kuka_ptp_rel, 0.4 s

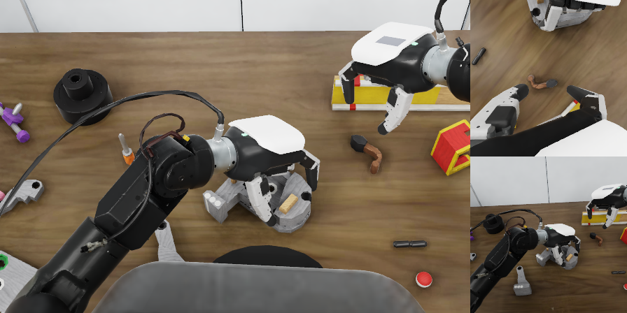R joints -52 -36 36 14 -25 -9 46, 526 -151 118, -17 22 -96, 78 63 0, 55, tips -5 103 187, -5 176 181, -14 122 115, -33 124 111, -52 127 109. L joints -30 10 -30 7 33 0 -48, 422 -39 45, -38 -33 -87, 65 -76 0, 69, tips 9 95 185, 8 183 179, 17 123 114, 36 124 110, 55 127 108. Camera -5 -6 864, 52 5 -85, 0 -100 -6

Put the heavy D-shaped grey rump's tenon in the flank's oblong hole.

R: GRIP(61.7)
L: PTP_REL {A1 0.19, A2 -0.08, A3 -0.09, A4 0.36, A5 0.17, A6 -0.38, A7 0.36}
L: GRIP(50.1)
